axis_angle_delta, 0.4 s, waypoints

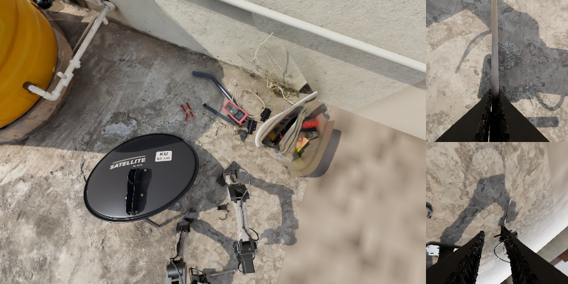R -330 78 220, -29 40 -87, -76 45 46, 40. L -328 380 26, -34 -47 -82, -80 60 -1, 12. Camera 95 -166 1301, 12 -12 -99, -74 -68 0

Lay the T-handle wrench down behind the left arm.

right position: 0.0 0.0 -1.1; rotation: -0.72 -0.69 0.02 2.0; gripper: 4.0
left position: 1.2 -1.2 -1.0; rotation: -0.88 -0.43 0.17 3.3; gripper: 0.0
